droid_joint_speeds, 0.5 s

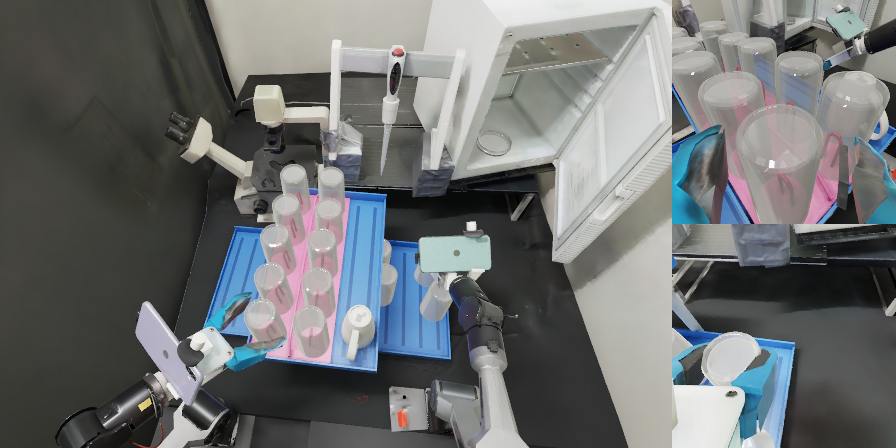R joints -8 52 -33 24 24 110, 338 -284 147, 80 -4 -59, -4 -100 0, 56. L joints -29 16 -53 -12 62 146, 130 117 299, 61 -71 -34, -76 -65 -1, 72. Camera -124 -20 993, 56 -1 -83, -4 -100 -1

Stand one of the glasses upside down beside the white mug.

[0.50, -0.12, -0.80, -0.52, 0.76, 0.54, 0.87, 0.14, 0.03, -0.30, 0.10, 0.13, -0.35, 0.18]
